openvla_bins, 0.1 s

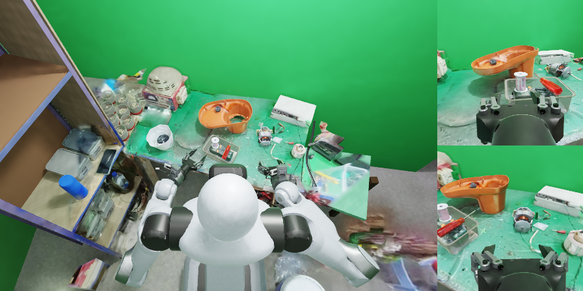R 256 81 1327, -6 -40 91, 99 -12 2, 90. L -95 41 1386, 52 -55 66, 84 45 -29, 63. Camera 1310, -1 -52 -85

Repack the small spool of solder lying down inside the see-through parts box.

128 128 128 128 128 128 255 132 128 130 127 131 132 175
